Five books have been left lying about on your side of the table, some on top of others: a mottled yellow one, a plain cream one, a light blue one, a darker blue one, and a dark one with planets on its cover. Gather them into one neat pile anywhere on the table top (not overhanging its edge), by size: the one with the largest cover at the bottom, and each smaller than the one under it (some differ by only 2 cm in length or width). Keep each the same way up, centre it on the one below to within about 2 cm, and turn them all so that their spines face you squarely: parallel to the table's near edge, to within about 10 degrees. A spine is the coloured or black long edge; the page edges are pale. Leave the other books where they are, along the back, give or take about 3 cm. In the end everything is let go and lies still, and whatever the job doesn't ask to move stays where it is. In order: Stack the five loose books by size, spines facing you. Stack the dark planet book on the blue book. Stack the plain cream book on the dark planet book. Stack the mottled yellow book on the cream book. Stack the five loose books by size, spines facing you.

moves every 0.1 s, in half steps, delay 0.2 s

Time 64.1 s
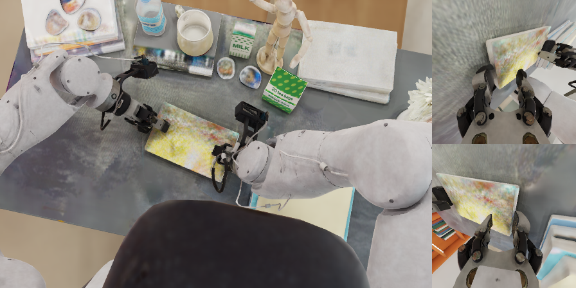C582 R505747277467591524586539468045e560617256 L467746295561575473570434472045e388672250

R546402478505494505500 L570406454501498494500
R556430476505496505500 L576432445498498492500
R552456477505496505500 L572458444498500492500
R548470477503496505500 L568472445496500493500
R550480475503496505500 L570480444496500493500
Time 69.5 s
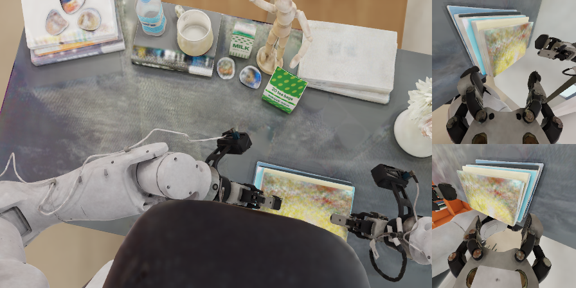C582 R571719238456588518587547487108e591588225 L523717250573566483565425488108e403689242

R506480501500500500506 L491476504500498500507
R504492501 L495490505
hold
hold
hold
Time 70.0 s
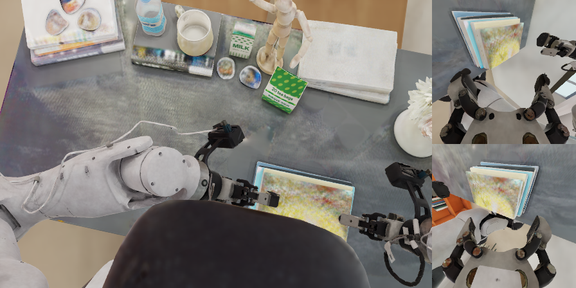C582 R573714239456588519588546488119e586582221 L521710251573566484565425487120e401687243

hold
hold
hold
hold
hold
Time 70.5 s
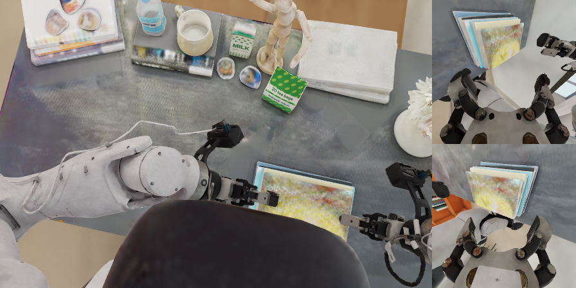C582 R573714238456588519588546487119e586582221 L520710251573566484565425487120e400687243

hold
hold
hold
hold
hold
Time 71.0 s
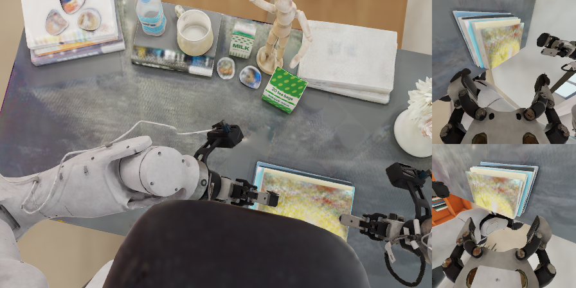C582 R573714238456588519588546487119e586582221 L520710251573566484565425487120e400687243

hold
hold
hold
hold
hold
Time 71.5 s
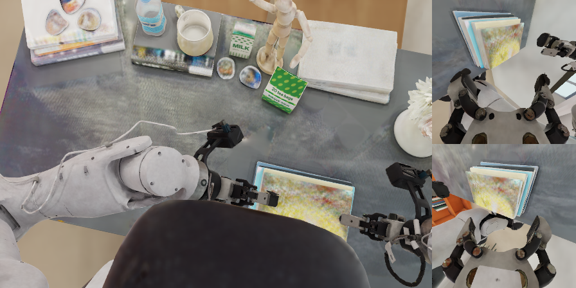C582 R573714238456588519588546487119e586582221 L520710251573566484565425487120e400687243

done
